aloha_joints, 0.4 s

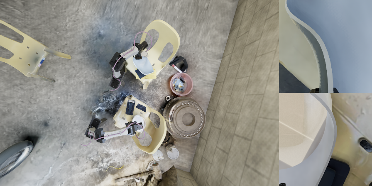R joints 34 125 109 -77 3 88, 343 -65 194, -2 -7 -100, -80 -59 6, 54. L joints 70 102 70 -57 -2 40, 105 592 168, -2 3 -100, 50 -87 -4, 6. Camera 309 198 1494, -2 4 -100, 90 43 0
[1.224, 1.774, 1.215, -0.987, -0.027, 0.697, 0.06, 0.602, 2.184, 1.902, -1.350, 0.050, 1.535, 0.61]

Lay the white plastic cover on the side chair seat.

[1.331, 2.012, 1.423, -0.967, -0.006, 0.662, 0.00, 0.602, 2.184, 1.902, -1.350, 0.050, 1.535, 0.61]
